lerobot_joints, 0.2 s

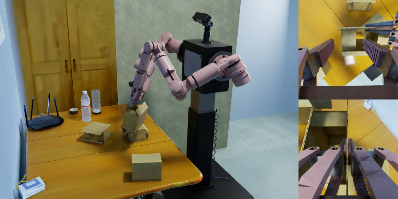R joints -35 107 60 -81 7 89 2, 460 70 259, 56 36 -74, 74 -62 26, 2. L joints -153 -93 128 -91 -43 115 -33, 469 144 305, 20 -18 -96, -65 -76 1, 58. Camera 936 1676 911, -32 -88 -34, -94 34 0
{"right_j1.pos": -34.6, "right_j2.pos": 107.5, "right_j3.pos": 60.1, "right_j4.pos": -81.0, "right_j5.pos": 6.9, "right_j6.pos": 89.3, "right_j7.pos": 1.6, "right_grip.pos": 2, "left_j1.pos": -153.3, "left_j2.pos": -92.9, "left_j3.pos": 128.0, "left_j4.pos": -91.1, "left_j5.pos": -43.0, "left_j6.pos": 115.1, "left_j7.pos": -32.9, "left_grip.pos": 71}

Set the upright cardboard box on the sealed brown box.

{"right_j1.pos": -34.6, "right_j2.pos": 107.5, "right_j3.pos": 60.1, "right_j4.pos": -81.1, "right_j5.pos": 6.9, "right_j6.pos": 89.3, "right_j7.pos": 1.6, "right_grip.pos": 1, "left_j1.pos": -149.6, "left_j2.pos": -93.9, "left_j3.pos": 129.0, "left_j4.pos": -90.0, "left_j5.pos": -39.3, "left_j6.pos": 112.4, "left_j7.pos": -30.5, "left_grip.pos": 70}
